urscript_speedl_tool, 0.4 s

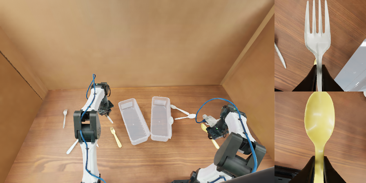R 446 767 318, 0 100 0, 95 0 33, 14. L -200 788 477, 0 100 -8, 78 5 62, 8. Camera 891, 1 75 66, 100 -1 0

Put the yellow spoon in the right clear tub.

speedl(in_tool([0.148, -0.207, -0.048, 0.00, -0.01, 0.37]), a=5) # right
rq_move(255) # right
speedl(in_tool([-0.118, 0.140, -0.046, -0.01, 0.02, 0.43]), a=5) # left
rq_move(255) # left
